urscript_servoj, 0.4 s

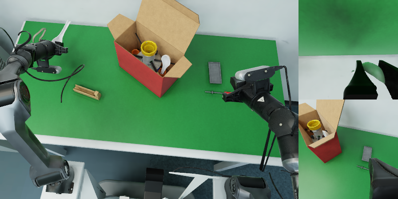R joints 0 56 -44 31 33 -38, 296 -243 252, 77 27 -58, 32 -95 0, 0. L joints 21 115 -74 -63 20 -102, 504 418 83, 71 -4 -70, 7 100 2, 34. Camera -30 1 861, 38 2 -93, 7 -100 0
servoj([-0.0034, 0.9826, -0.7700, 0.5438, 0.5763, -0.6557]) # right
rq_move(255) # right
servoj([0.3712, 2.0043, -1.2835, -1.0949, 0.3430, -1.7838]) # left
rq_move(169) # left

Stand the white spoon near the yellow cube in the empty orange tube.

servoj([-0.0019, 0.9792, -0.7782, 0.5317, 0.5860, -0.6410]) # right
servoj([0.3617, 1.9359, -1.3060, -1.2634, 0.4624, -1.3549]) # left
rq_move(255) # left
